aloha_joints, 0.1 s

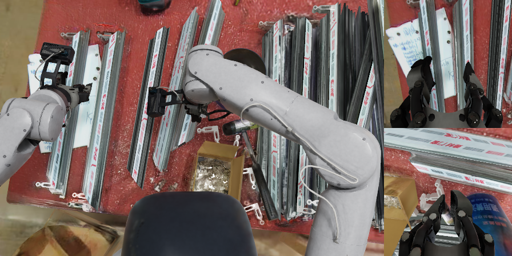R joints 30 -81 -30 -77 22 -30 68, 427 -14 86, -8 8 -99, 100 -2 -9, 9. L joints 29 -23 -42 -116 16 34 -68, 479 284 136, 56 -8 -82, -14 -99 0, 53. Camera 169 -11 1094, 21 0 -98, 2 -100 0
[0.508, -0.398, -0.736, -2.032, 0.278, 0.588, -1.180, 0.44, 0.521, -1.406, -0.529, -1.339, 0.378, -0.530, 1.187, 0.07]

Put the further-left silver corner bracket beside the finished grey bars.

[0.508, -0.398, -0.736, -2.032, 0.278, 0.588, -1.180, 0.45, 0.515, -1.274, -0.531, -1.454, 0.294, -0.595, 1.075, 0.28]
